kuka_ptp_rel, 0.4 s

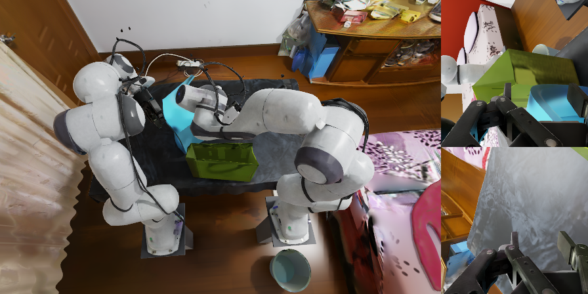R joints -13 -3 62 -124 -31 95 35, 373 -78 1004, 16 -66 -74, -33 67 -67, 50. L joints 10 14 2 -109 -24 65 54, 368 268 1013, -72 -52 -45, 22 44 -87, 68. Camera -197 42 1842, 46 -3 -89, -7 -100 0

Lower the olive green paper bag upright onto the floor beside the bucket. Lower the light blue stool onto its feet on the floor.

R: PTP_REL {A1 6.60, A2 7.65, A3 0.46, A4 5.32, A5 -2.35, A6 -5.97, A7 -0.66}
R: GRIP(50.5)
L: PTP_REL {A1 1.79, A2 -2.36, A3 1.65, A4 -5.47, A5 -4.83, A6 3.47, A7 1.60}
